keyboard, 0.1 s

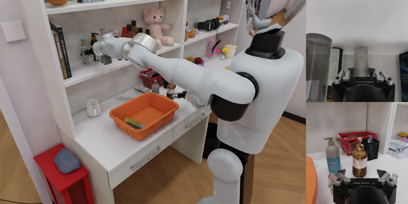R 173 739 1323, -34 34 88, 93 0 36, 88. L -414 432 1250, -67 37 64, -69 1 -73, 41. Camera 835, 0 53 85, 100 0 0

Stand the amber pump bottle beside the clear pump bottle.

R> a5 f5 w12 x1 L> x23
